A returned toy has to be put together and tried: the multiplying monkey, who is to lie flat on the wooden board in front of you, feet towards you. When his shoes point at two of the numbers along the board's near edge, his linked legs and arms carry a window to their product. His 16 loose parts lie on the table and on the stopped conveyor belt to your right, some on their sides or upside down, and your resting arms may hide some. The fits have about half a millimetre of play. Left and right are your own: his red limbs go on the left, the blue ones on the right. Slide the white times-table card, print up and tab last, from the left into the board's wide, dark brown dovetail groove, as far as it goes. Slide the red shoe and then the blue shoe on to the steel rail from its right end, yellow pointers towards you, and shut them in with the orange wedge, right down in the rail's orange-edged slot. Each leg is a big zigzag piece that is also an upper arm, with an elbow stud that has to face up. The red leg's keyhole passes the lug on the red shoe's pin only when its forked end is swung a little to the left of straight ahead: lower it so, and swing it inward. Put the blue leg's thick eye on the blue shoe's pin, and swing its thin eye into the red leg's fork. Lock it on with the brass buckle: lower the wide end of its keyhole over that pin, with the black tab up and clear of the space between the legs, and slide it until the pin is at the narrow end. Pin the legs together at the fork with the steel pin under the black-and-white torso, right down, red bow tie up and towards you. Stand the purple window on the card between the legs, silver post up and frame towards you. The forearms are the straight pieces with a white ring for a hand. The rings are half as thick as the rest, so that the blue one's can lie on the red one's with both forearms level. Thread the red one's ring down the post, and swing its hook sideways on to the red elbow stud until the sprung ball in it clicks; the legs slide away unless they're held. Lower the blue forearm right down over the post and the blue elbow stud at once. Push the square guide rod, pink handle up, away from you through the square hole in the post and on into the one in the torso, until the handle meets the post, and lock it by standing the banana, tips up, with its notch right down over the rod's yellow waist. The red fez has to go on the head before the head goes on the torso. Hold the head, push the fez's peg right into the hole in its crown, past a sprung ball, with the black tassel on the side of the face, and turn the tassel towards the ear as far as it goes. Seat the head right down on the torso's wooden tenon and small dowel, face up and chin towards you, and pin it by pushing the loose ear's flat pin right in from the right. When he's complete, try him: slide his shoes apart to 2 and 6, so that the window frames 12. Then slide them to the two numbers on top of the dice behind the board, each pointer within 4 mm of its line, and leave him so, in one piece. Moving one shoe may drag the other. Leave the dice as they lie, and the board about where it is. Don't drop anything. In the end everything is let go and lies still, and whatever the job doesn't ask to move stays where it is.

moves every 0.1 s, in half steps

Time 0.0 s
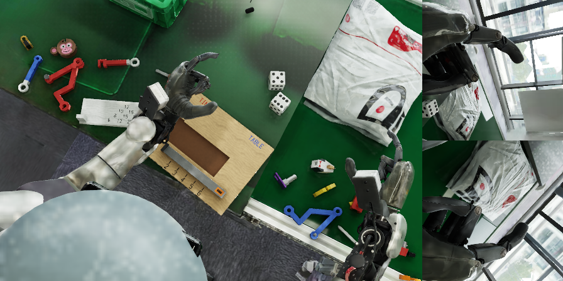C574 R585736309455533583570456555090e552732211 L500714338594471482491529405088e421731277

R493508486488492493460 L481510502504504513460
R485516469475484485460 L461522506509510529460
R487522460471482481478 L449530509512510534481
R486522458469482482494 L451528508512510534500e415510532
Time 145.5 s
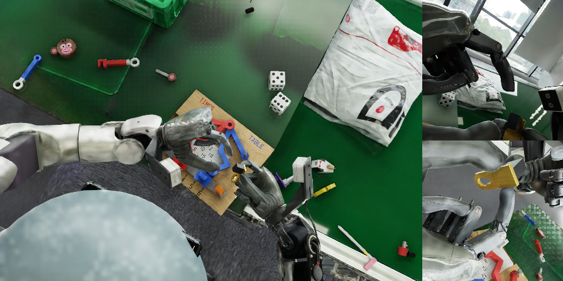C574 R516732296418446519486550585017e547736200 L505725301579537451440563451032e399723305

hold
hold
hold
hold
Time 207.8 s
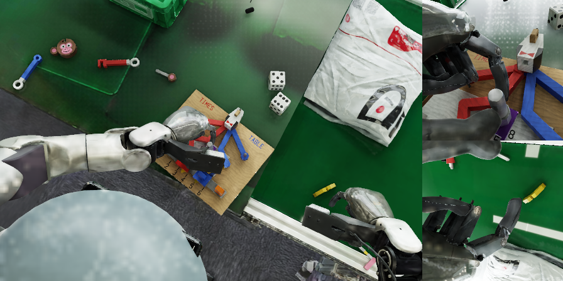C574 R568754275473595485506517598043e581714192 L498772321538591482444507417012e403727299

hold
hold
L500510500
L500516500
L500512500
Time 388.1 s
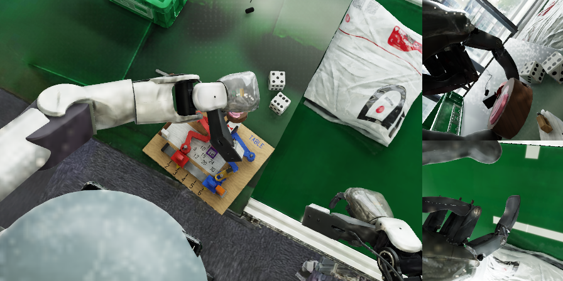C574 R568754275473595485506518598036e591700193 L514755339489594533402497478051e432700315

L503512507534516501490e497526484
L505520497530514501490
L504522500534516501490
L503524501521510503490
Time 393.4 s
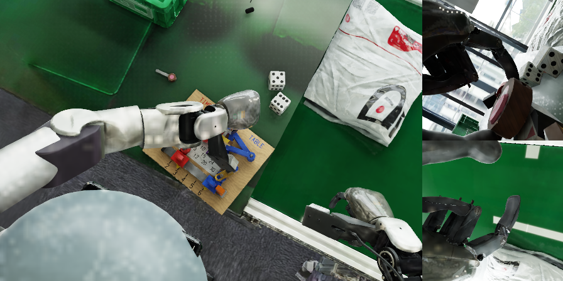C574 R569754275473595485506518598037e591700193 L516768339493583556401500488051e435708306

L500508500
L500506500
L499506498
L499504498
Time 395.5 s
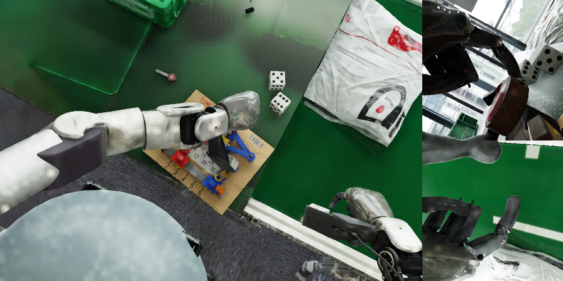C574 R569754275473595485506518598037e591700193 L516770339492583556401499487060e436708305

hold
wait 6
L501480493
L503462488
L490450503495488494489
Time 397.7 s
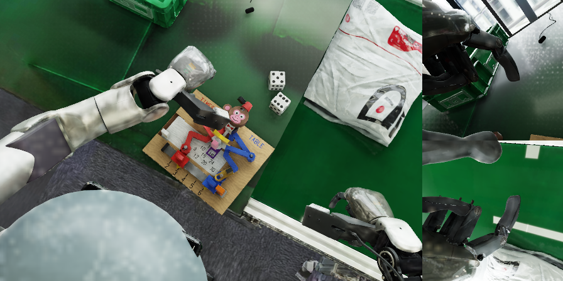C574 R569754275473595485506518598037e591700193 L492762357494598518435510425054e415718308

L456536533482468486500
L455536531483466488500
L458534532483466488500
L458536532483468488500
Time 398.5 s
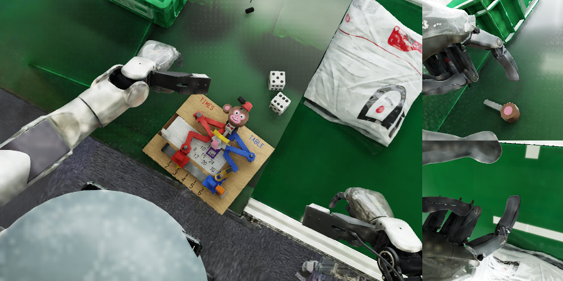C574 R569754275473595485506518598037e591700193 L475775370509600496474499403054e413720306

L486512509494490496500e511504490
L492508506494492496500e512504492
L493512503493490495500
L490512507496490495500
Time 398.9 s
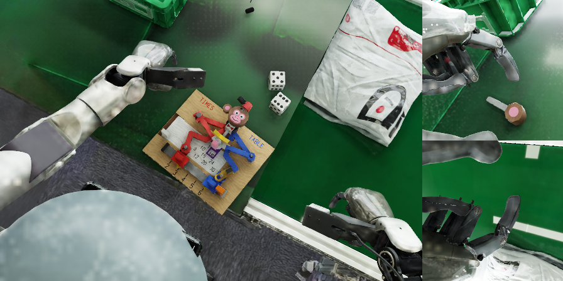C574 R569754275473595485506518598037e591700193 L472777372512599493481496402054e414721305

L493508508496492495500
L495506504496494497500
L495504504496494497500
L495504504496494497500
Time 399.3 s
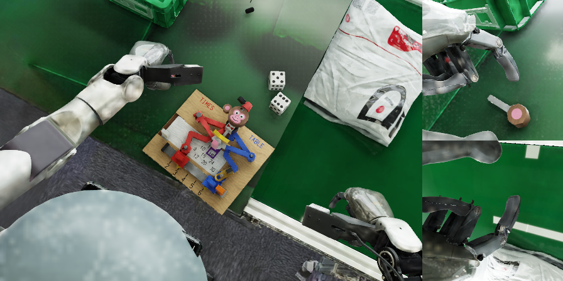C574 R569754275473595485506518598037e591700193 L471778373515599492486494401054e415720305

L495506507496494497500
L495504504496494497500
L501502502
hold
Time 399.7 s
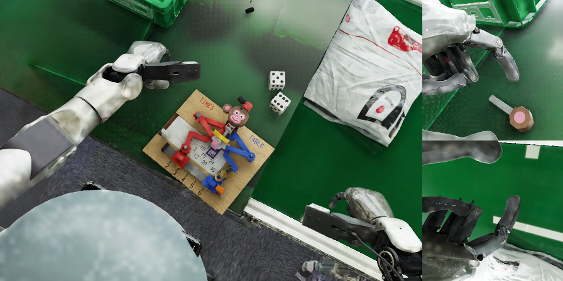C574 R569754275473595485506518598037e591700193 L470779374516598490489492401053e415720306

hold
hold
hold
hold
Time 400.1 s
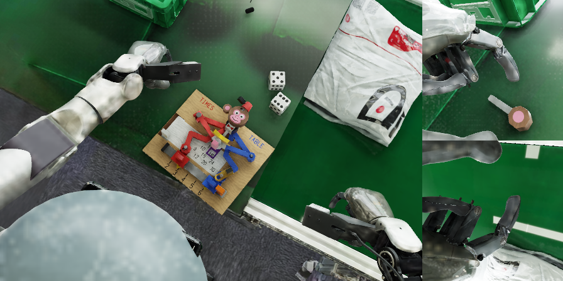C574 R569754275473595485506518598037e591700193 L470779374516598490489492401053e415720306

hold
L502510499502500499492
L503520496503500501492
L504522494
L505514496
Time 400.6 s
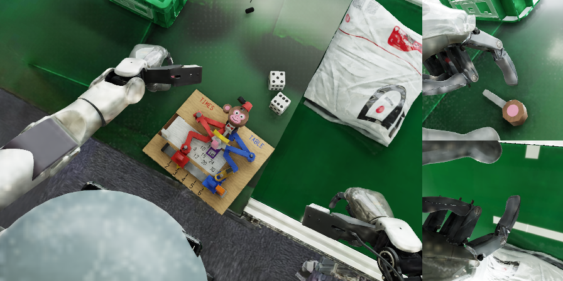C574 R569754275473595485506518598037e591700193 L470782374516598491489493401045e417719306

L504510498
L502510499
L502510499
L502510499
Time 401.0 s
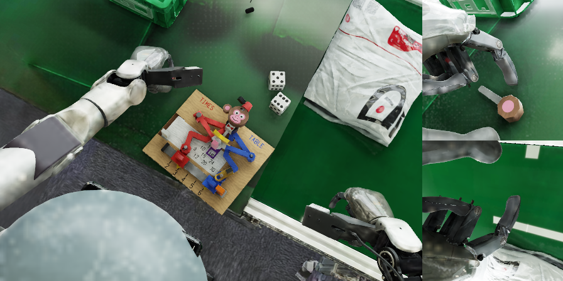C574 R569754275473595485506518598037e591700193 L471784373516598491489493401045e419718306

L502508499
L502506499500502500483
L500506500500502500483
L500504500501500502469
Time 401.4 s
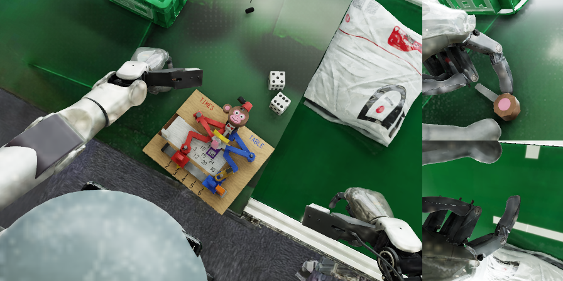C574 R569754275473595485506518598037e591700193 L471786373516598491489493401023e421716307

L500500500501500502475
L500500500500500500485
L500500500500500500485
L497502499500500500485
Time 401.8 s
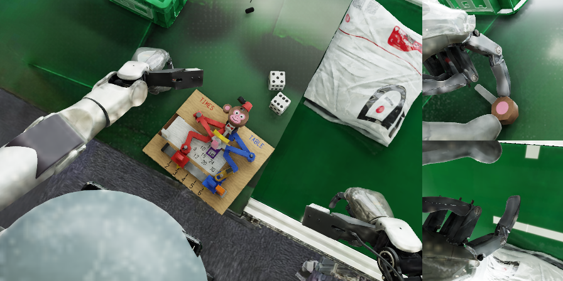C574 R569754275473595485506518598037e591700194 L471786373516598491489493401019e421717307

hold
hold
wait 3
R482496509495504513505 L500474500
R465490519491506527505 L500450500
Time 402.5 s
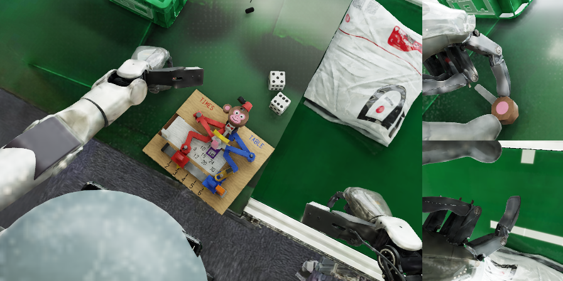C574 R566753276466592483507521598038e591701195 L471782373516598491489493401019e418719306

R461488525490506529500 L509446482506506495490
R466488525492506529500 L517452461511512490490
R472490520494504520500 L518466458509512491490
R473490518493504519500 L518472456509512491490
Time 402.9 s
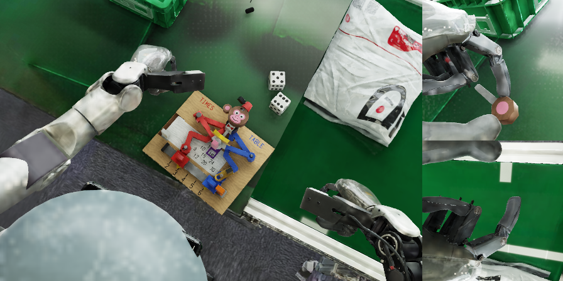C574 R560751280449583479506528596039e589704200 L475772367522598497481501402019e410725299

R471490518493506521500 L524468448512516488490
R471490518495506522500 L526470443514518487490
R471492518493504523500 L524470444514516487490e484526452
R470494517491504522500 L527468445513516485490e488524452
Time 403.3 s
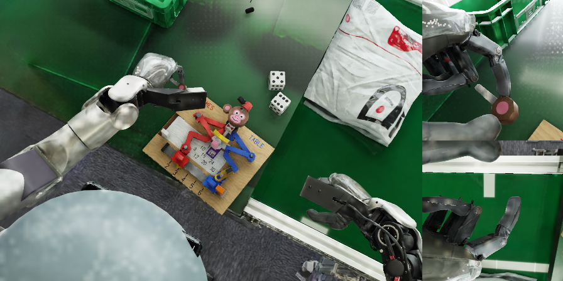C574 R554749283435573477505535594039e587706204 L480764356531595504470513405019e405730292

R469492519493504521500 L530470443511516486490
R469490519493504523500 L528468444514516487490
R469490519493506523500 L530464443515518484490
R471490518493506521500 L527468445514518487490
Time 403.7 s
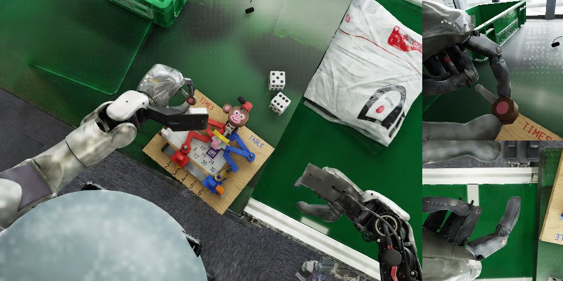C574 R548747287423560476503540592039e584708208 L487757345542590508461526412019e402733286

R470492517493504521500 L527468445514516487490
R468494516492504524500 L528466444514516487490
R468494516492504524500 L528468447514516487490
R469494515493504521500 L528466447514518487490
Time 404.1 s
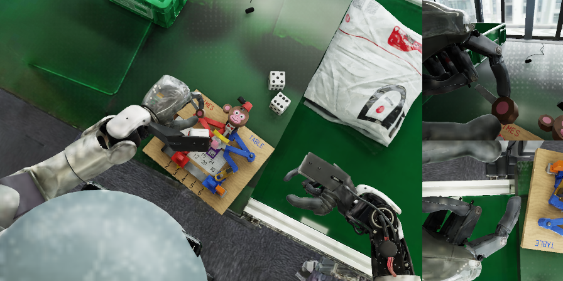C574 R543745290414545476499545589039e581711212 L492750334552585512455539420019e400734282

R468492517493504521500 L528468444514518487490
R470494517491504522500 L528468447514516487490
R468494516492506524500 L529472446514516487490
R466492517492506524500 L532470442515518484490
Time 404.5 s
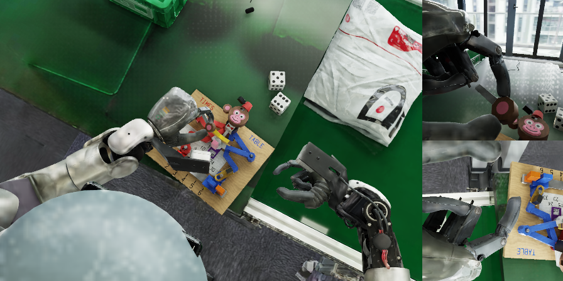C574 R537743293407529477494550586039e578713215 L498743323562578514450552431019e399735279

R469494515493504521500 L529472446513518485490
R468494517492504524500 L529476446514518487490
R466494517491506527500 L533478440515518486490
R469494513493504521500 L529484446512516488490
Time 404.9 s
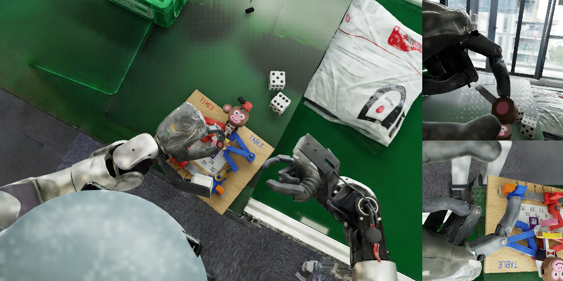C574 R531741297403511480489553584039e574716218 L504738312571569513448564443019e400735277

R473496513493504519500 L526490452510514489490
R474494515493504519500 L524490457512514488490
R477496511493504517500 L523492460511512490490
R480498510495504513500 L518494469507510492490
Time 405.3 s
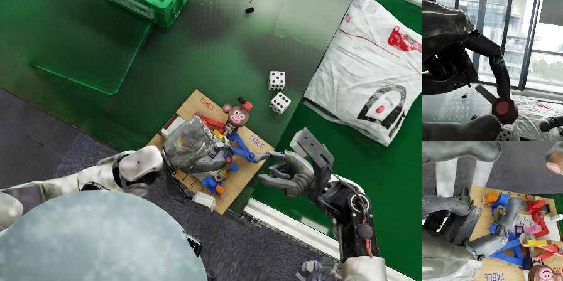C574 R527740299402499482484555582039e570718220 L509736304577562512449572453019e402735276

R486500507495502509500 L514494478504508494490e505498511
R486498507496502511500e497498508 L508498489e501496515
R484496508497502512500e498496510
R488496508495502509500
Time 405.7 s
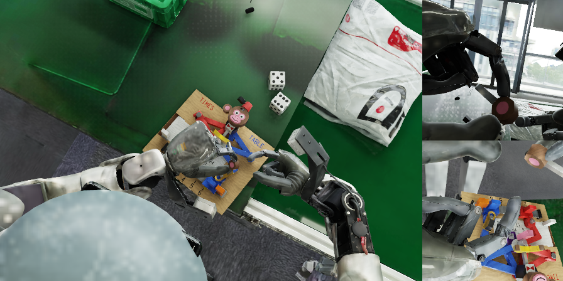C574 R524739301402490484481556581039e569718221 L510736301579561510449573455019e403735278

R488496508497502508500
R487498506497502508500
R487498506497502508500
R489500505497502508500
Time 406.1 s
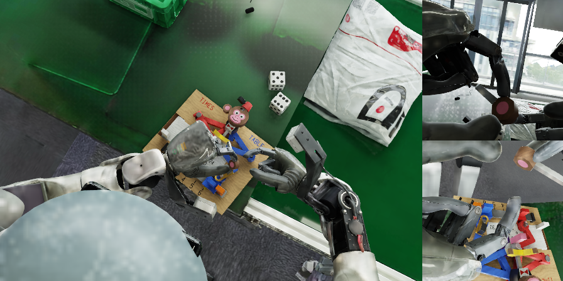C574 R522738302402485485479557580039e568719222 L510736302579561510449573455019e403735278

R491500504497502508500
R494500501
hold
hold
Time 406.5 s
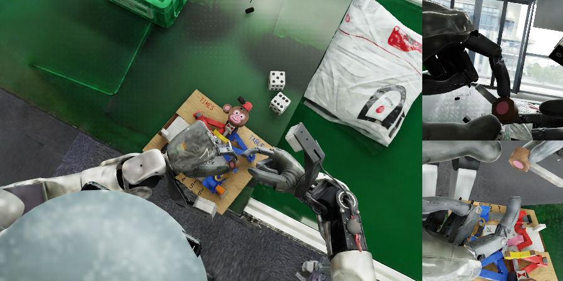C574 R521738302403482486478557580039e567719223 L510736302579561510449573455019e403735278

hold
R486498498500500500496
R474496497500502500500
R472496493
R481498493
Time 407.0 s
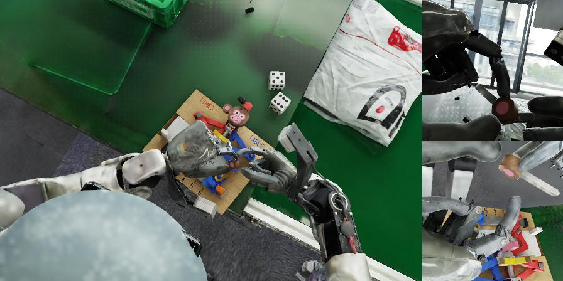C574 R517737302402482487479556580039e566721221 L510736302579561510449573455019e403735278

R488500494
R489500496498502501500
R489500496e508494498
R489500496e510492502
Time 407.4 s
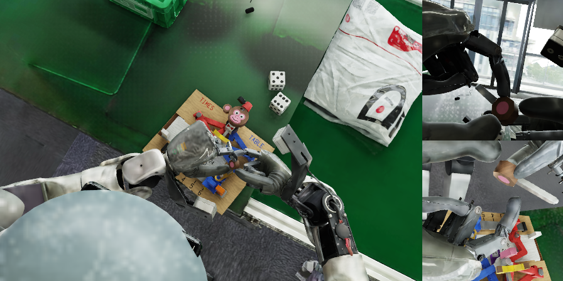C574 R514737301403481488479557579039e566721220 L510736302579561510449573455019e403735278

R493498499
R493496499
R495498498500500500463
R497502499500500500463
